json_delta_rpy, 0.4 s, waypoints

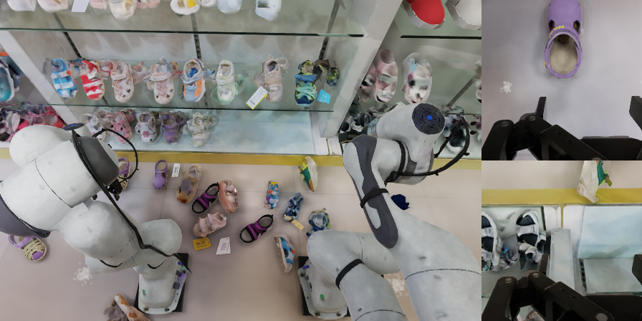R 347 -364 405, 48 0 -87, 1 100 0, 88. L 239 557 124, -32 -3 -95, 2 100 -3, 88. Camera -192 9 1108, 54 1 -84, 3 -100 0

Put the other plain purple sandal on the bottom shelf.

{"right": {"position": {"x": 0.0, "y": 0.0, "z": 0.1}}, "left": {"position": {"x": -100.9, "y": -20.5, "z": -1.2}, "rotation": {"roll": 1.8, "pitch": -3.3, "yaw": -1.9}, "grip": 1.00}}
